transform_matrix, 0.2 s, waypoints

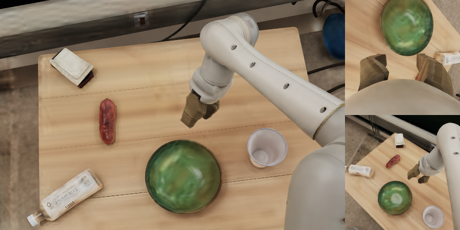R 559 -55 189, -36 28 -89, -46 78 43, 79. Camera 154 54 1334, 34 -4 -94, -12 -99 0
matrix: -0.812 -0.460 -0.359 0.559 -0.564 0.779 0.276 -0.055 0.152 0.426 -0.892 0.189; gripper: 0.079

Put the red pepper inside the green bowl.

matrix: -0.834 -0.445 -0.326 0.566 -0.525 0.822 0.221 -0.033 0.170 0.356 -0.919 0.214; gripper: 0.081
